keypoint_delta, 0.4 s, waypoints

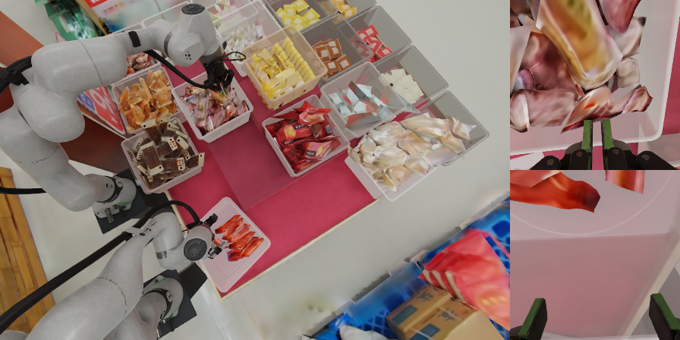R -251 1032 -35, -16 97 18, -71 1 -70, 91. L -150 858 539, 12 97 -19, 90 -2 44, 12. Camera 1072, -2 98 21, 100 2 0

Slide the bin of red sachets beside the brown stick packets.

R464501555509502496493499515 L538507460529488494545495503
